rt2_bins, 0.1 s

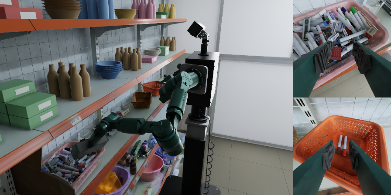R 458 -749 133, 81 -10 -58, -12 -99 -1, 28. L 405 664 141, 60 -28 -75, -42 -91 0, 39. Camera -225 1396 779, 35 -87 -34, -93 -37 0

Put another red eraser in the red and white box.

0 128 128 128 128 128 128 166 128 129 128 128 128 128 129
